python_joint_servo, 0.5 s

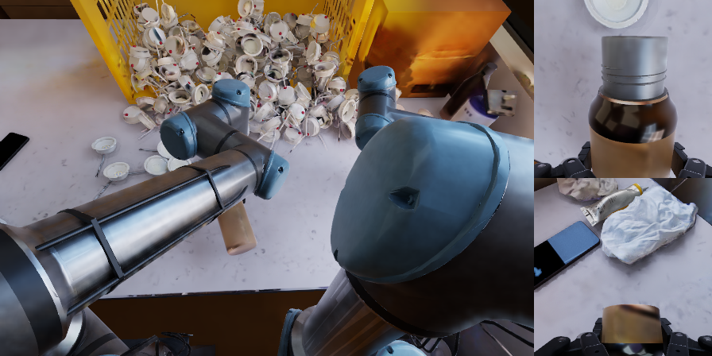R joints 71 -76 114 -121 -116 -72, 457 -379 93, -26 -37 -89, -81 58 0, 57. L joints 52 -80 113 -104 -98 124, 383 68 94, -34 10 -94, 31 -93 -21, 77. Camera 77 -6 759, 50 -4 -87, -4 -100 3
right.servo_j([1.236, -1.321, 1.994, -2.103, -2.016, -1.250])
right.gripper.move(0.057)
left.servo_j([0.910, -1.393, 1.981, -1.819, -1.702, 2.157])
left.gripper.move(0.077)

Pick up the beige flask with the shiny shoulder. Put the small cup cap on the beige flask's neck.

right.servo_j([1.053, -1.480, 2.057, -2.448, -1.656, -0.887])
right.gripper.move(0.017)
left.gripper.move(0.036)
